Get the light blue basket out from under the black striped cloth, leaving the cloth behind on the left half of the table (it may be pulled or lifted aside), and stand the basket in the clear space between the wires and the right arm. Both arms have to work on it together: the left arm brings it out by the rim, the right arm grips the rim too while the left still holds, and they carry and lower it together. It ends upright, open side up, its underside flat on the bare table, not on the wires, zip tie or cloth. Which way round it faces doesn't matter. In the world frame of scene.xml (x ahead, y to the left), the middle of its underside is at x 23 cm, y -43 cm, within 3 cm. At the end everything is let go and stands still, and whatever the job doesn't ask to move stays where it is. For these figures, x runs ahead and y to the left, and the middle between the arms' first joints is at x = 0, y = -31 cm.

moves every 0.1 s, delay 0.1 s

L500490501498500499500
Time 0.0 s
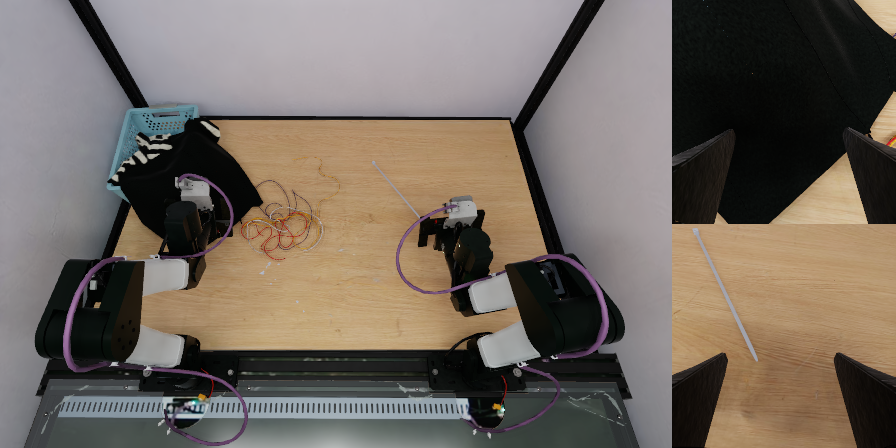C559 R565694371495519598599490507089 L418697376487539591599513509089

L499479502497500499500
L497458508494500497492
L496435517494500496492
L489432529490500494487
L483445531484499493492
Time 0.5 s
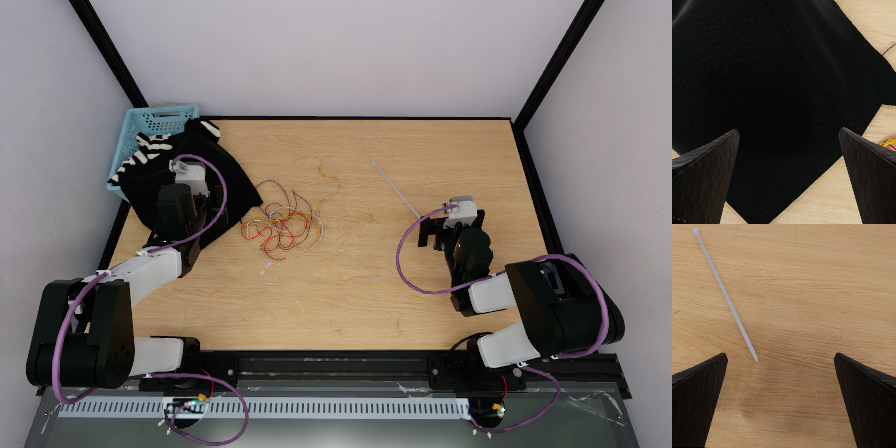C559 R565694371495519598599490507089 L418685380488542590599512508081

L481475531479500492488
L483499529478500493493
L485512526479501493495
L485511528483501493494
L482501534487501494494
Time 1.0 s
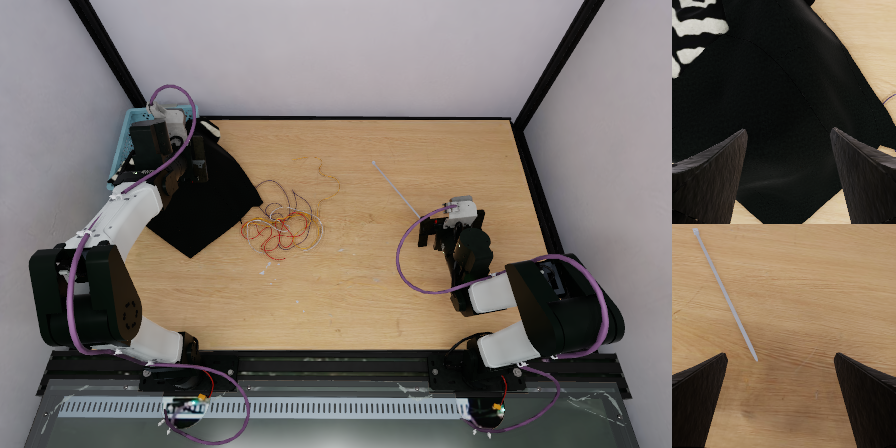C559 R565694371495519598599490507089 L410674395489558581599507508068

L481495538491501495500
L487494526494501496500
L489496522494502497494
L490497518494502497494
L487494523495502497500
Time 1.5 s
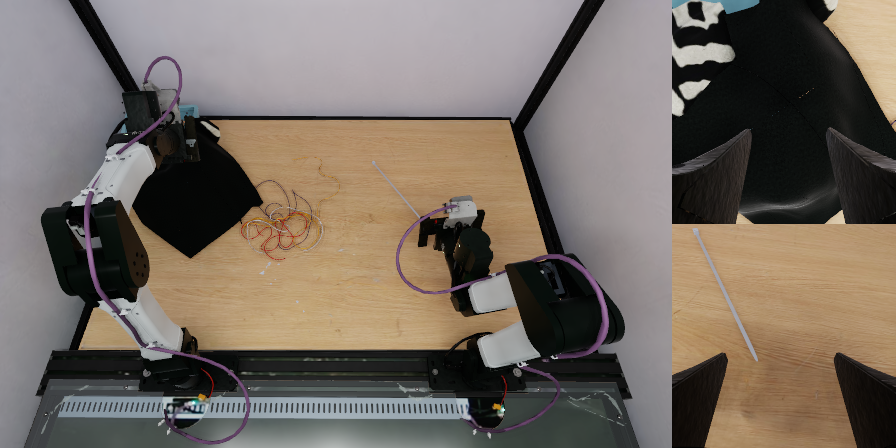C559 R565694371495519598599490507089 L405674408492567574600503508060

L487495521496501498500
L488497515496501498500
L492497510497501499500
L493495509498502499500
L493495508498501499500
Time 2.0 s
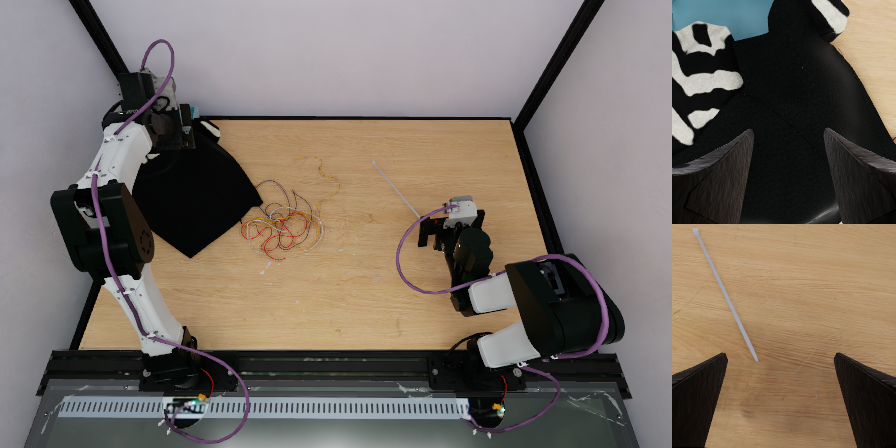C559 R565694371495519598599490507089 L402674415493571570600501508058

L492494510
L491494510
L491495510499501499500
L492495509
L493494507
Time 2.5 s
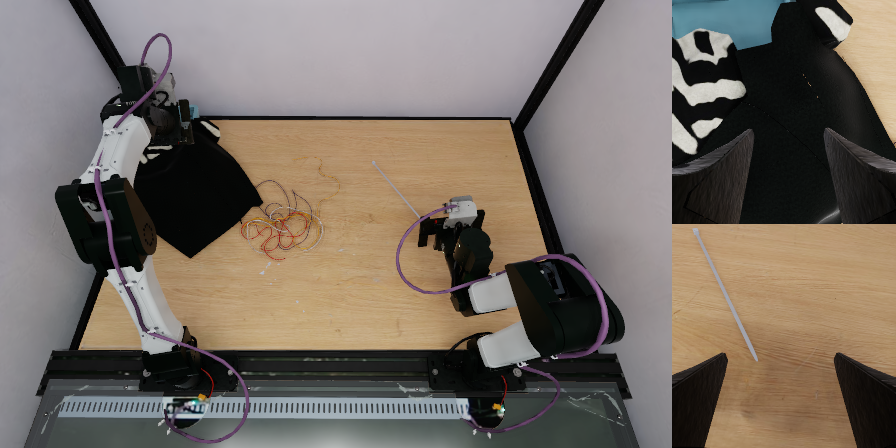C559 R565694371495519598599490507089 L401674418494573568600501508058

L495495503
L495494502
L495493503
L495493504
L495492504
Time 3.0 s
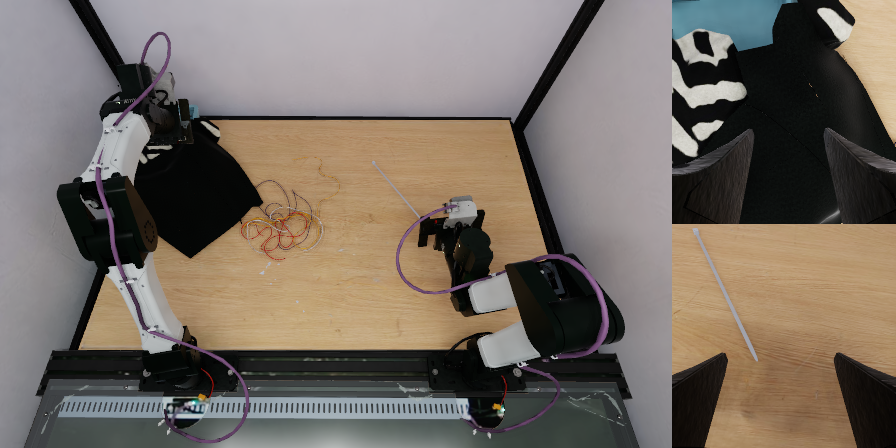C559 R565694371495519598599490507089 L401675418494574567600500508058

L495492504
L495492504
L495492504
L495492504
L495494504
L497497502
hold
L501502500
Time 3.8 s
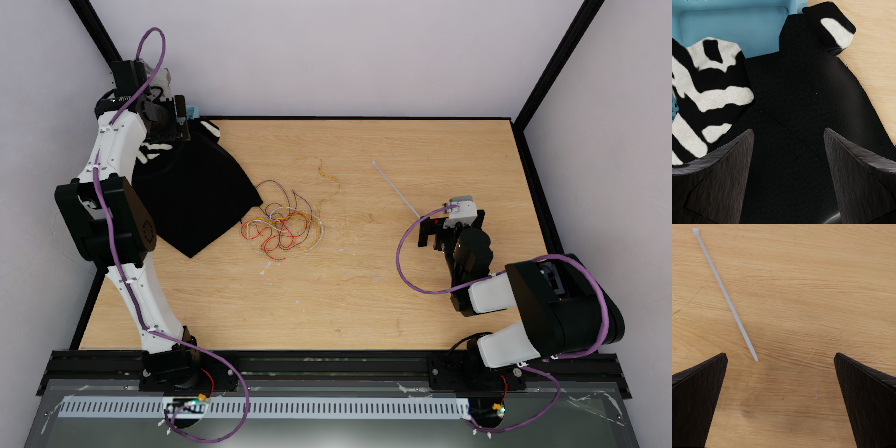C559 R565694371495519598599490507089 L399672419494572569600500508058

L501502501
L501502501
hold
hold
hold
hold
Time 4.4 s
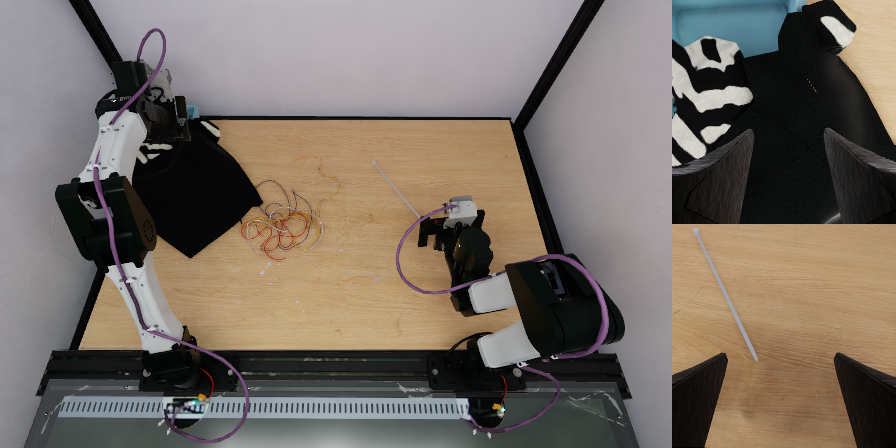C559 R565694371495519598599490507089 L399673419495573568600500508058

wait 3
L499510500499499500500
L498518500
L498518501500498500500
L497523500
L496525500500497500500
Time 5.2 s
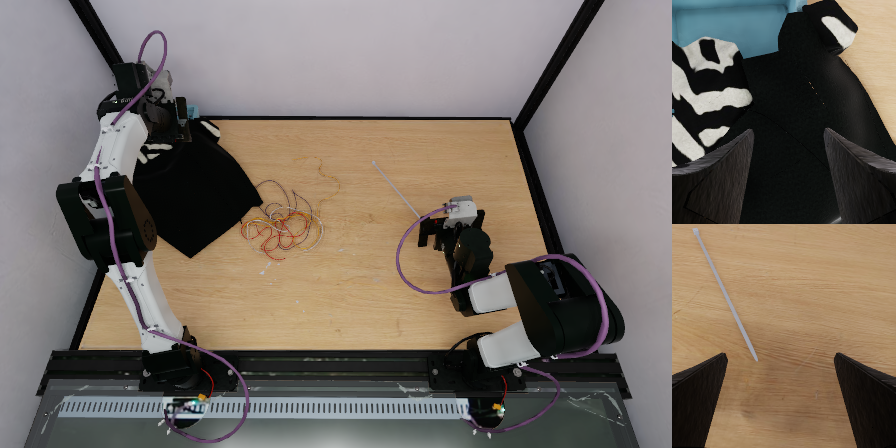C559 R565694371495519598599490507089 L399675419495573568600500508058

L496524501500497500500
L495520501500496500500
L495516501500496500500
L495516500500496500500
L495517499500496500500
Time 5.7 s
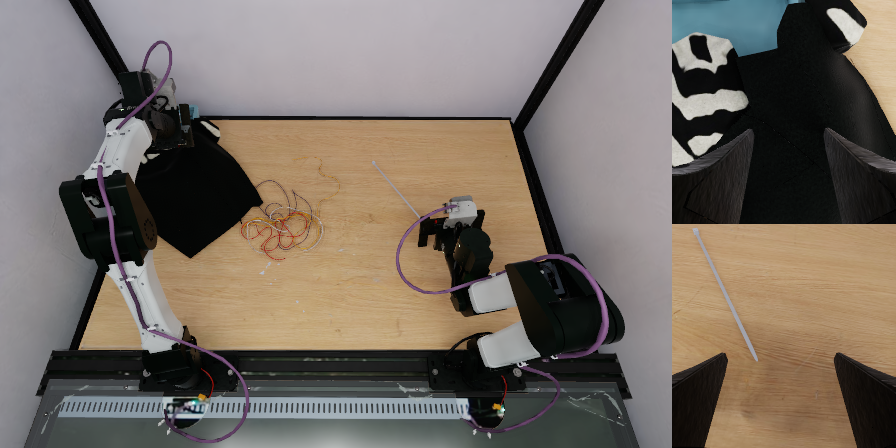C559 R565694371495519598599490507089 L399680420495573568600500508058

L495519498500496500500
L495520498499496500500
L495519497499496500460
L495518496498496500460
L493518495498496501460
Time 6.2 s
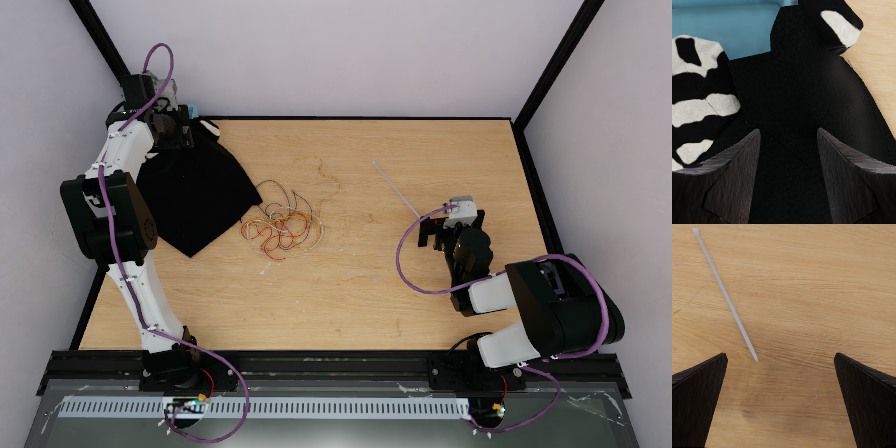C559 R565694371495519598599490507089 L399681422495571571600499507034

L496521491495497500479
L499519492496497499486
L499517493496498499490
L499516493496498499491
L499516493496498500491
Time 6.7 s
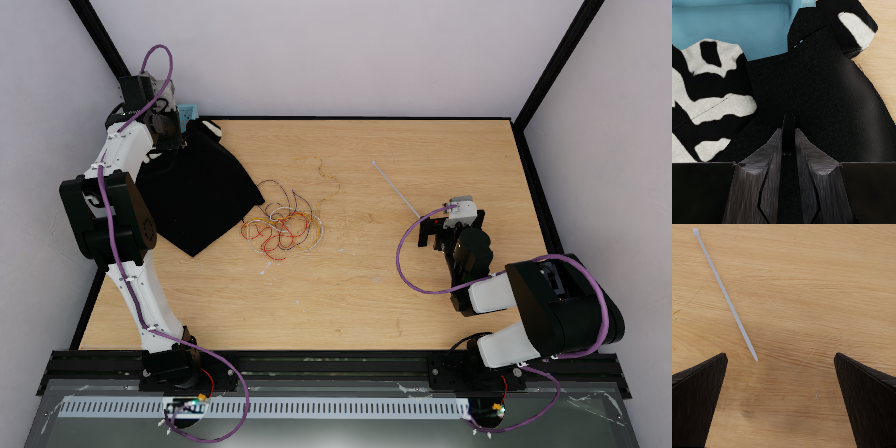C559 R565694371495519598599490507089 L398682421494571570600500509010

L499516493497498499491
L499516494497498499491
L500516493497498499491
L499516493497498499491
L499516494497498499491
L499516493496498499491
L499515494496498499491
L499515494497498499491
L499515494497498499491
L499515493497498499491
L499515493497498499491
L499516493496498499491
L499515493496498499491
L499515493497498499491
L499515493496498499491
L499515493496498499491
L499515494497498499491
L499515494497498499491
L499515493496498499491
L499515493496498499491
L499515493497498499491
L499515493497498499491
L499515494497498499491
L499515494496498499491
L499515493496498499491
L499505492498498499491
L499495490499498500491
L498474487501497500491
L498454484503498500491
L498433481505498500491
L497414480508497501491
L496427482508497501491
L495421481511497502491
L495412481513497502491
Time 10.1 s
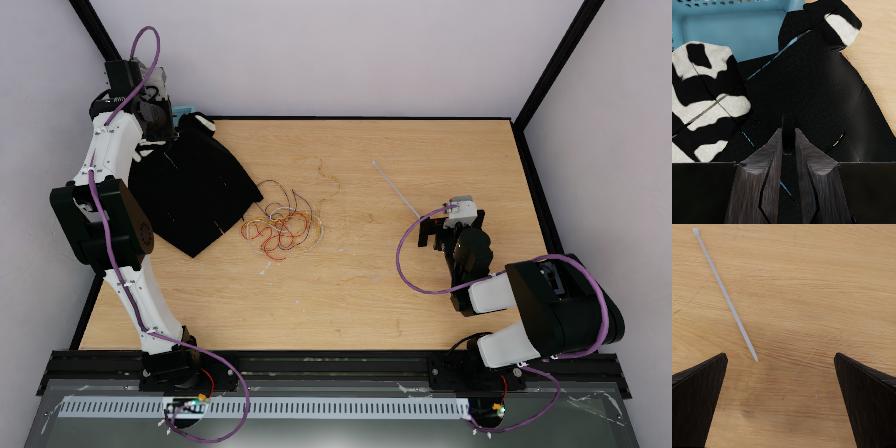C559 R565694371495519598599490507089 L398670417494571570600500509010

L496421485513498502491
L495418474514502502491
L495420460514506502491
L496435464511506502491
L497449459509508502491
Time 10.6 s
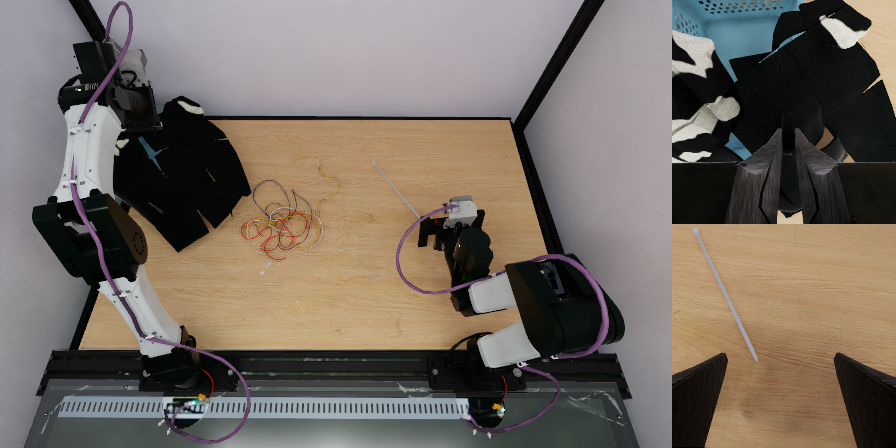C559 R565694371495519598599490507089 L396652410495568573600499508009

L500467457506511502491
L503482452502514501491
L500486448501515501491
L500484448503515502491
L502483449504516502491
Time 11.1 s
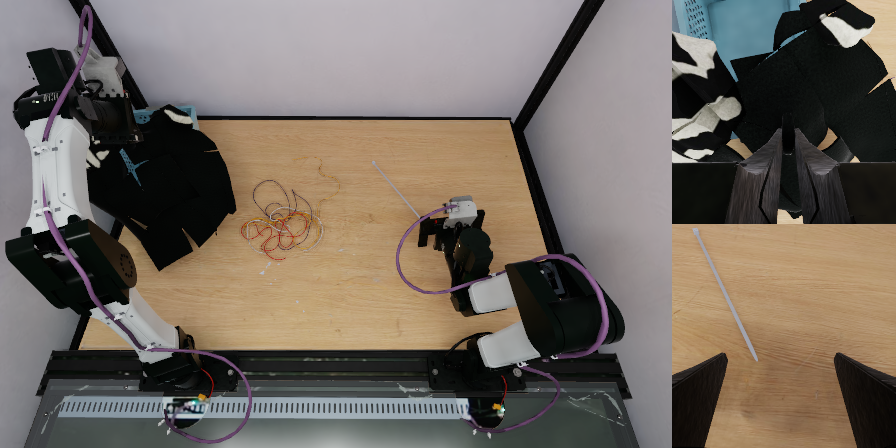C559 R565694371495519598599490507089 L392648394503569572600498498009

L505486449505517502491
L506490451504518502491
L506496452503518501491
L504508456502516502491
L504518460501514502491
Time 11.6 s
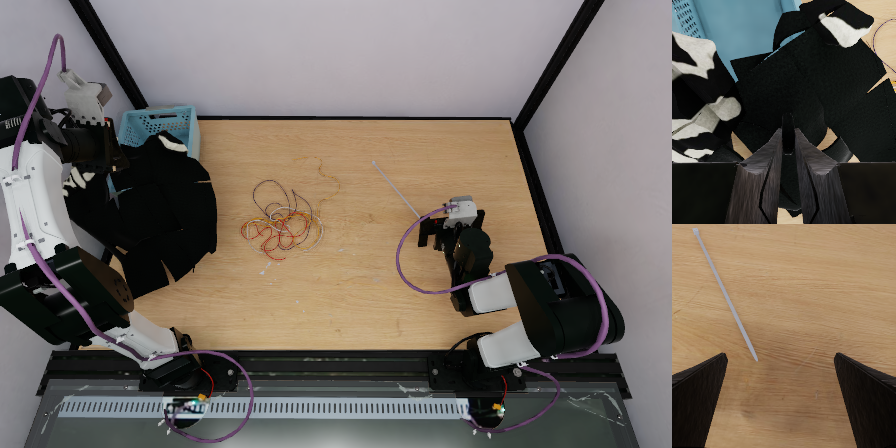C559 R565694371495519598599490507089 L390648376515570570598497482009

L505525464500512503491
L507528475501510503491
L506530484502507503491
L501534489502504504491
L497537494502502505491
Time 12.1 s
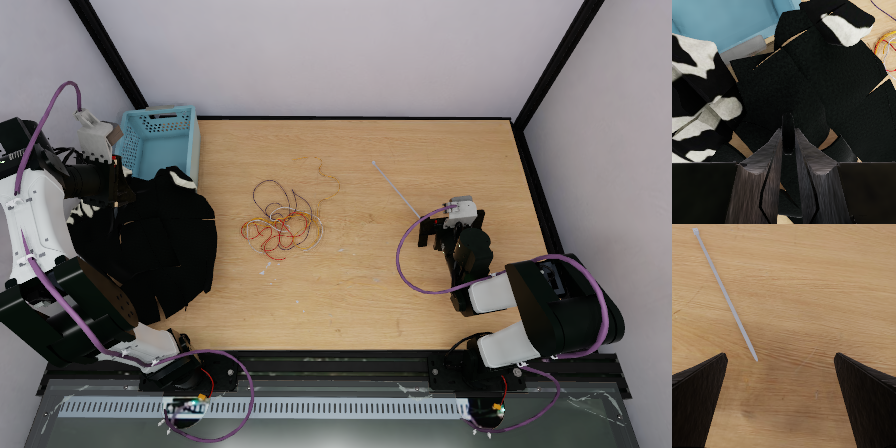C559 R565694371495519598599490507089 L392662364524574563595494471009

L494537498502500506491
L492532501503500507491
L493520502504499507491
L494517502504500506491
L495517502503500506491
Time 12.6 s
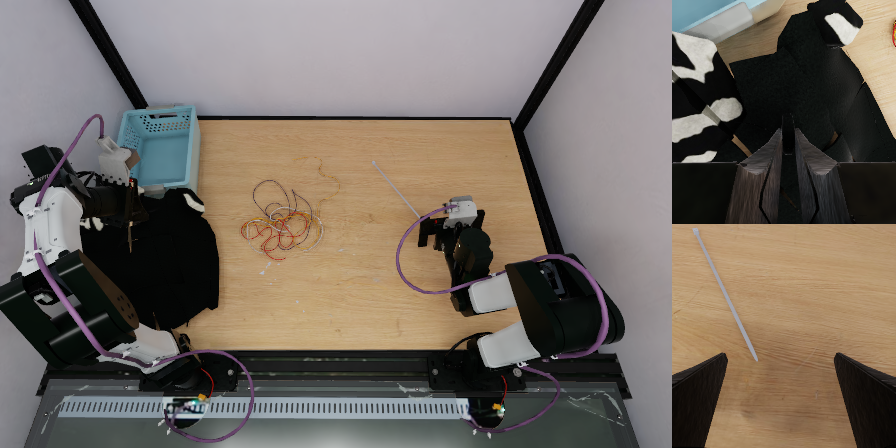C559 R565694371495519598599490507089 L392676363525576560595493470009

L495518502503500506491
L495517502502500506492
L496514501502500505492
L497513500501500505492
L500514499
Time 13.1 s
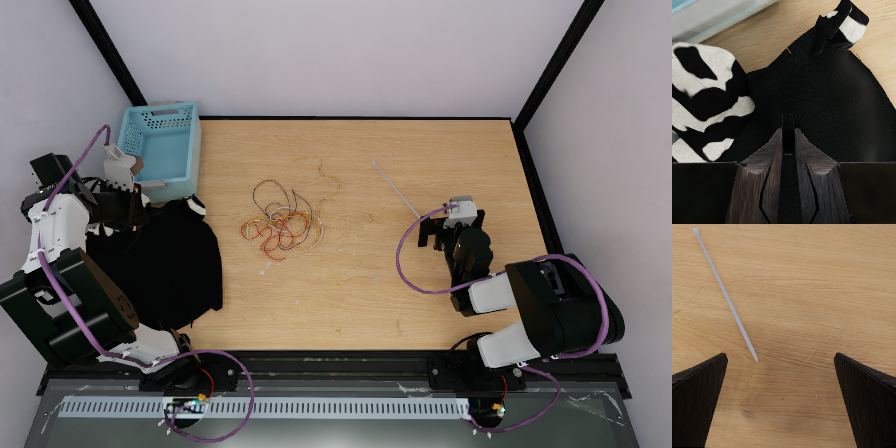C559 R565694371495519598599490507089 L391681363521576561595497470009

L502515499
L502516498
L502518497
L502516497
L502513497
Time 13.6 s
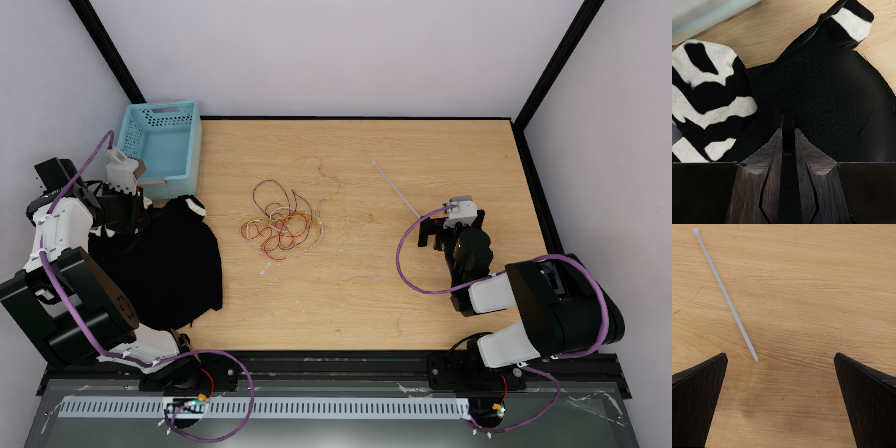C559 R565694371495519598599490507089 L390684363520576562595499470009

L503511497
L503510497
L503510497
L503509497
L503509497
L503509497
L503509497
L503509497
L503508497
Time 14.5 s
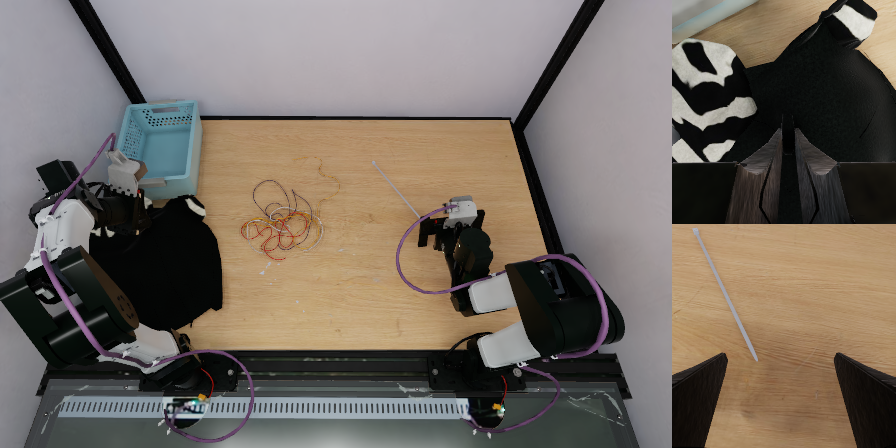C559 R565694371495519598599490507089 L390685363520576562595500470009

L503507497
L503507497
L503505497
L503503497
L503502497
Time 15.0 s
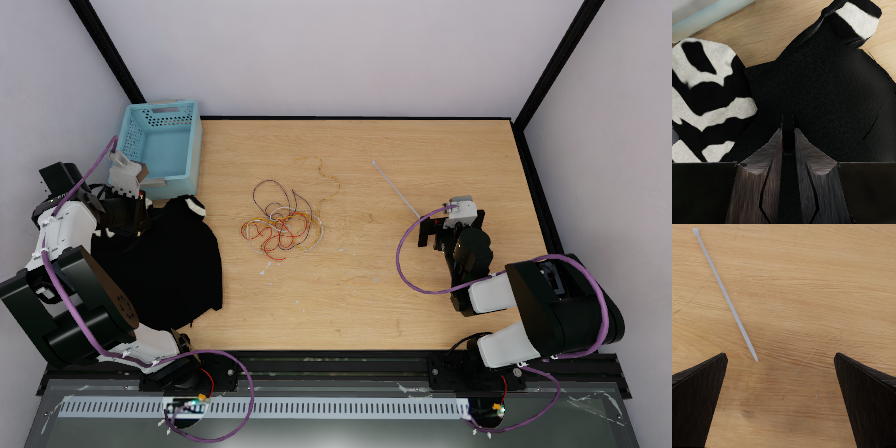C559 R565694371495519598599490507089 L390686364519576562595501470009

L503502497
L503502497
L503502497
L503502497
L503502497
L503502497
L503502497
L503502497
L503502497
L503502497
L503501497498500499518
L503501497498499499518
L503501497498499499517
L502501497
L501501497
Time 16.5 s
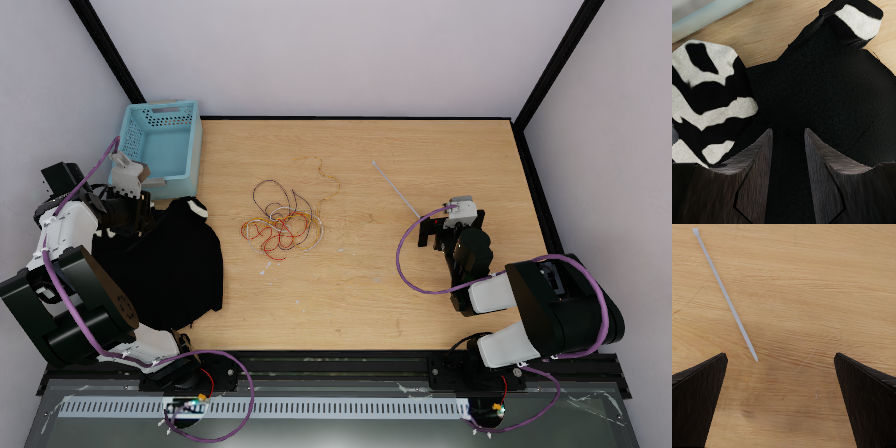C559 R565694371495519598599490507089 L390687364519576562595501470026

L501500497
L501500497
L501489500498497499500
L501478502498495499500
L503461515497490499512
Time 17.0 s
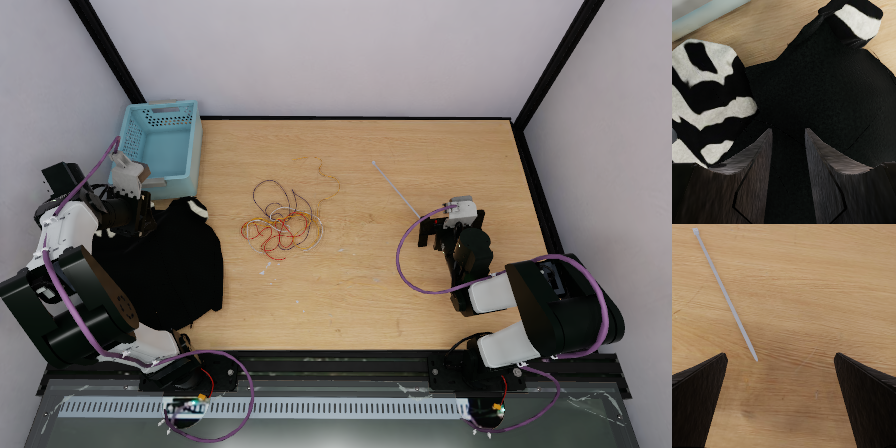C559 R565694371495519598599490507089 L391687363519577561596500470026

L503444529497486500512
L504450542499484501516
L505469545498484501509
L506492540495483499506
L501499529495486499500
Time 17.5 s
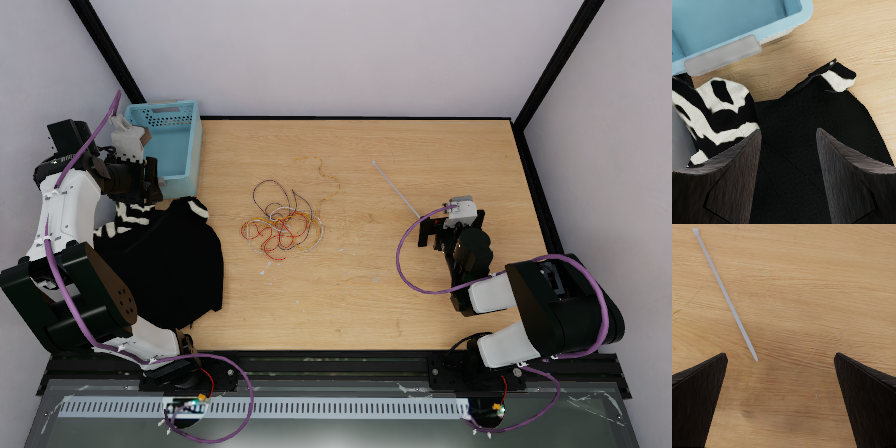C559 R565694371495519598599490507089 L396673375513578561598499480045

L499495534498486501508
L499490538500486502507
L501489548502486503505
L501490540502489502500
L501492537502489502507
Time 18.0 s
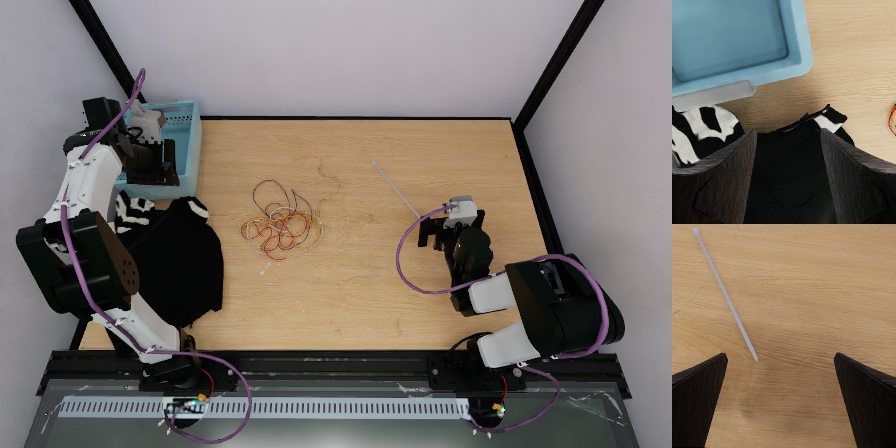C559 R565694371495519598599490507089 L400676388507583556600497492053

L498490534502489502507
L497488536503489503505
L498490533503490503500
L499491526502492502500
L496490520502493502500
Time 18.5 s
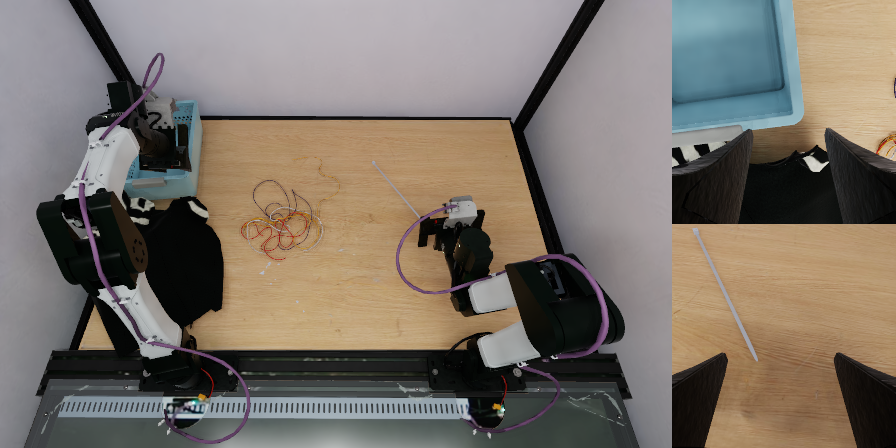C559 R565694371495519598599490507089 L403678398501584555600498500059

L495489518503494502500
L495488516503494502500
L496489517503495502500
L497489518503495502500
L497490518503496502500
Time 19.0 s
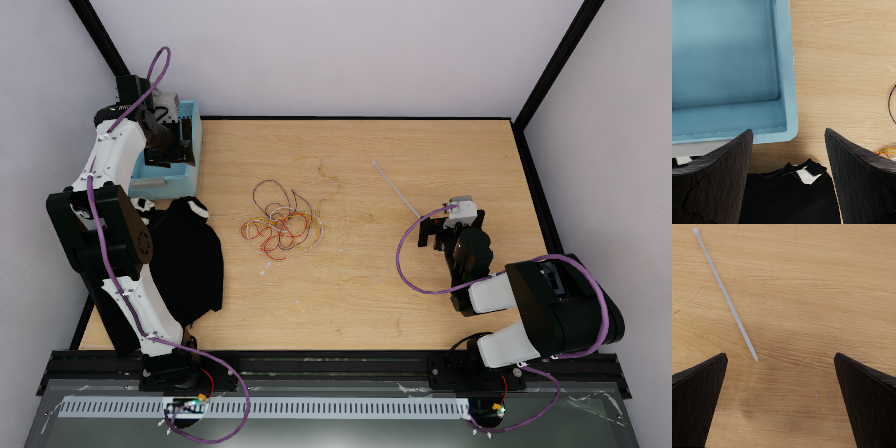C559 R565694371495519598599490507089 L404678402499584554600498504059

L497490516503496502500
L495489514503496502500
L494488511503497502500
L494488509504497502500
L494488509504498502500
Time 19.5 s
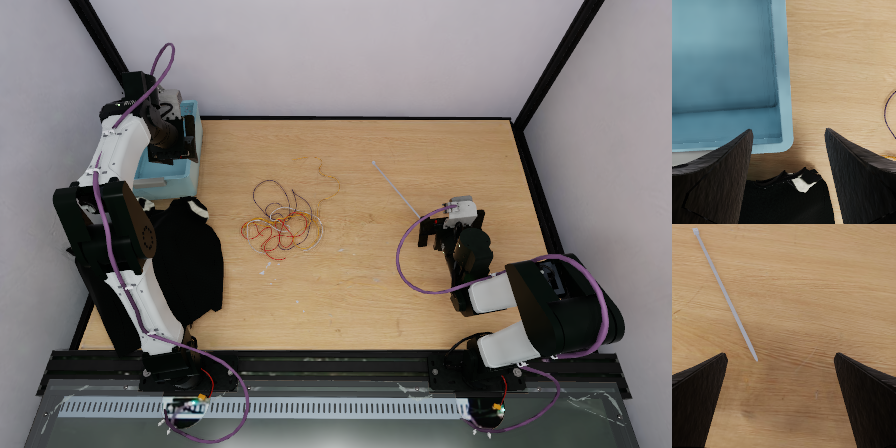C559 R565694371495519598599490507089 L405678405498585553600498506059

L494488508504498502500
L494488508504498502500
L494488508504498502500
L494488508504498502500
L494488508504498502500
L494488508504498502500
L494489508504498502500
L495491507503498502500
L497496504
L498498503
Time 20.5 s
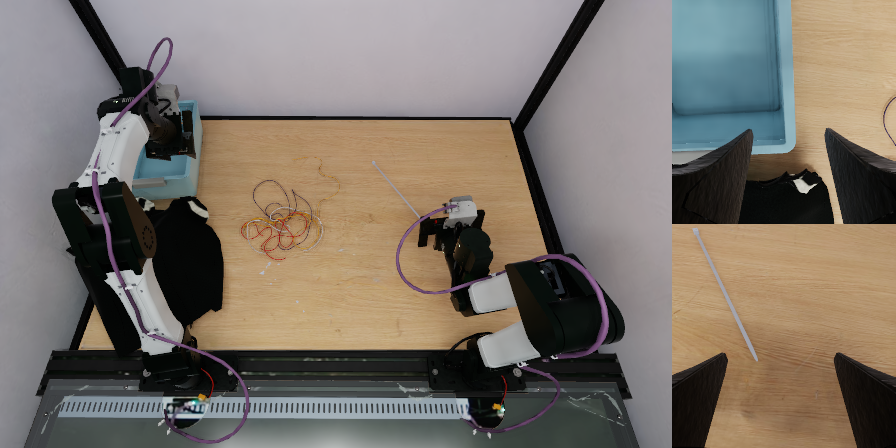C559 R565694371495519598599490507089 L404676406496583555600499508059

L498499502
L499499502
L499500502
L499500502
L499500502
L499500502
L499500502
L499500502
hold
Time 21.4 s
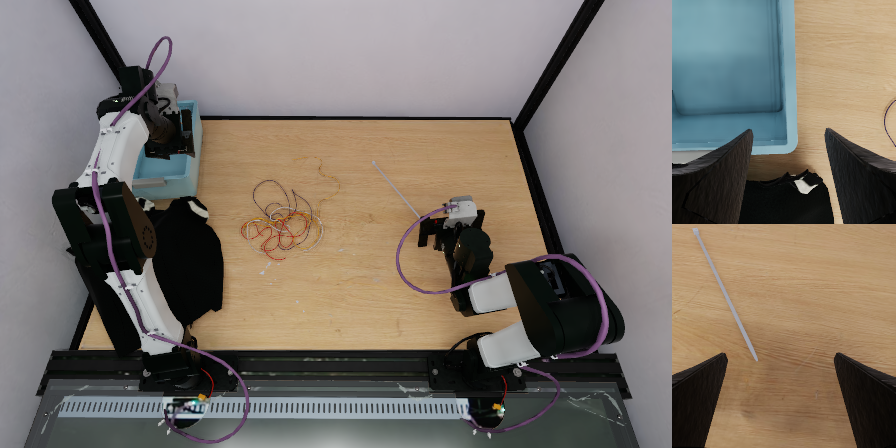C559 R565694371495519598599490507089 L404675407495583556600500509059

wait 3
L500510504
L499520507
L499532512
L500540513500499500500
L501543511
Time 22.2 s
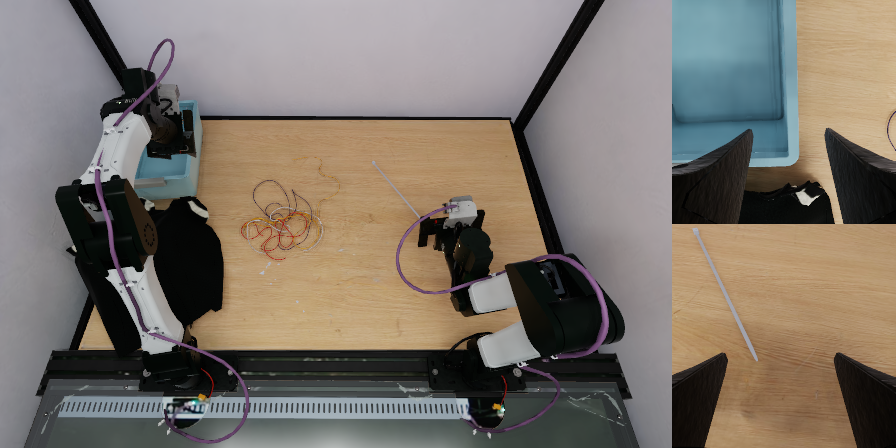C559 R565694371495519598599490507089 L403679409495582556600500509059

L501538509500499500496
L502530508
L501523508
L501519506501499500500
L501518504
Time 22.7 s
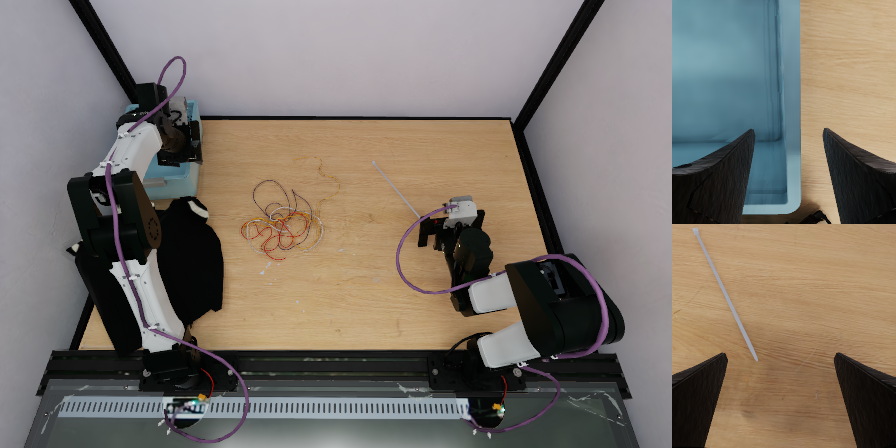C559 R565694371495519598599490507089 L403690413494583556599500510056

L501518502
L502518501
L502518500
L502518500
L502517499
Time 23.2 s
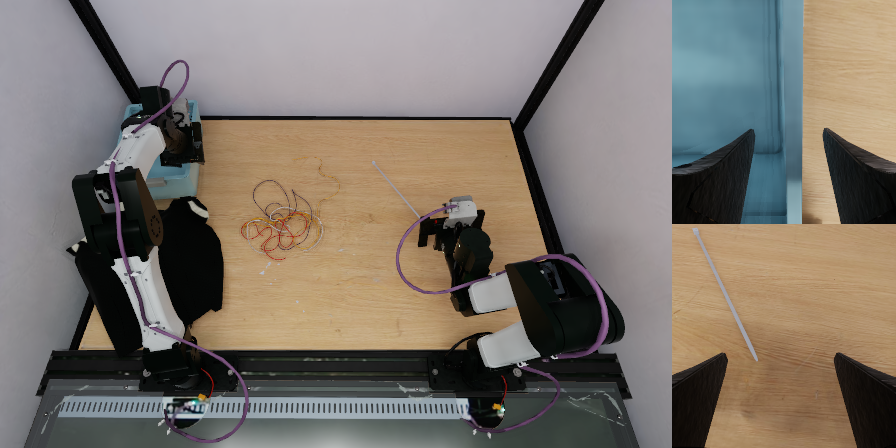C559 R565694371495519598599490507089 L403693415494582557599500511056

L502514498499500500460
L502513496499500500460
L503511496499500500460
L503510495499500500482
L502509496499500500489
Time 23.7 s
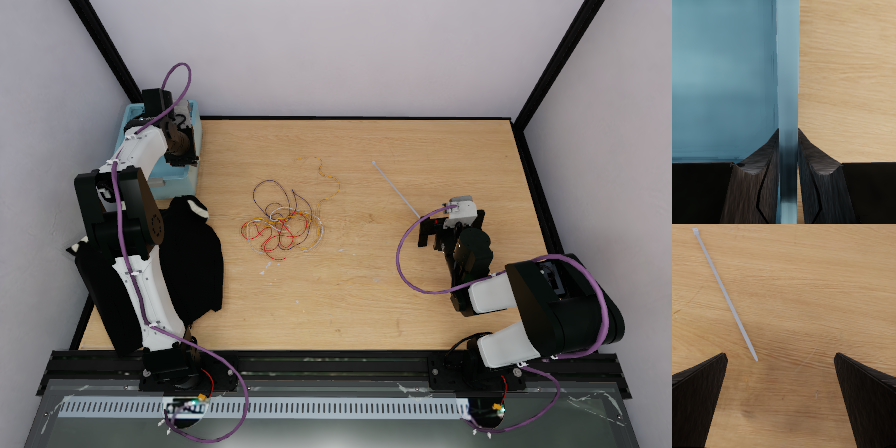C559 R565694371495519598599490507089 L403695416494582557599500511010

L502509495499500500491
L502509495499500499491
L502509495499500499491
L502509495
L502509495
L502509495
L502509494
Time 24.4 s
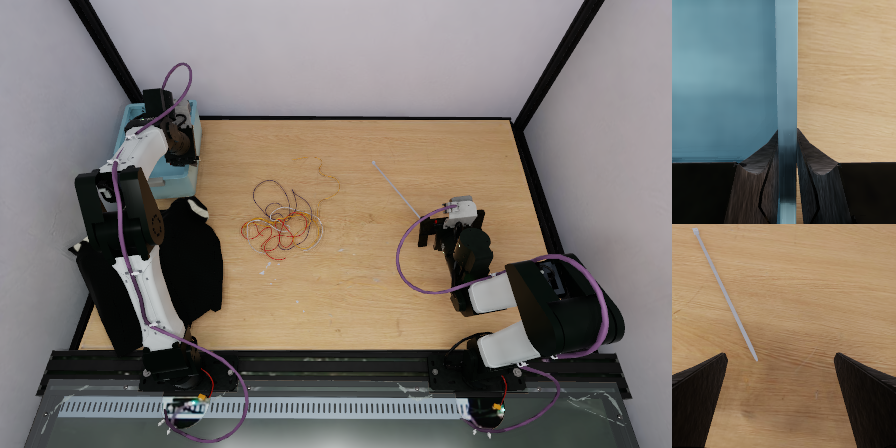C559 R565694371495519598599490507089 L403695416493582557599501511010

L502508494
L502509493497500499491
L502509493497501499491
L503508494497501499491
L504498493497500499491
L506487492497501499491
L508472490497500499491
L511458489497500499491
L512446489
